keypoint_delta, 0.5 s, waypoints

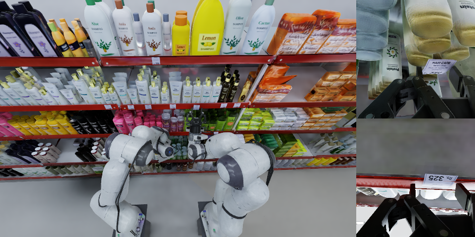R 132 655 668, 5 -75 66, -100 -4 3, 60. L -176 1130 659, -35 74 57, -90 -9 -43, 44. Camera 1276, 1 75 66, 100 -1 0

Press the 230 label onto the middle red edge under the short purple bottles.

R498496500497493497487499495 L499500500515503506486499493
